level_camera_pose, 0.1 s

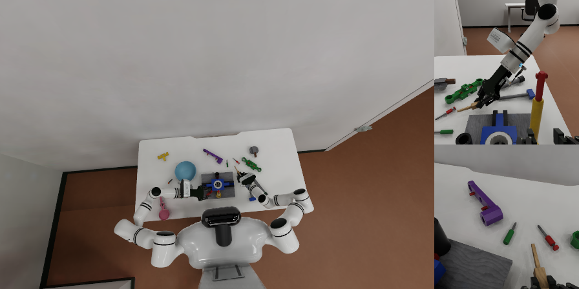R 147 1357 295, -35 70 62, 87 1 49, 13. L -66 1218 148, 85 52 7, 7 1 -100, 30. Camera 1396, -1 93 36, 100 1 0
R537839324465570562587501549013 L484804287585552507507501400030

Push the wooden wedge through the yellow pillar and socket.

R537834324465571561586500550000 L479811288584554506507501400031
